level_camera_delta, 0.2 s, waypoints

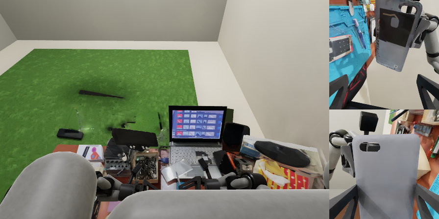R 70 660 214, -98 19 1, 19 96 18, 71. L -30 659 188, 97 22 -5, 22 -98 -3, 89. Base. Camera 863, 0 72 70, 100 0 0

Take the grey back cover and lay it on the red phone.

R506503497509491489489 L485501498502496515501 B500500500
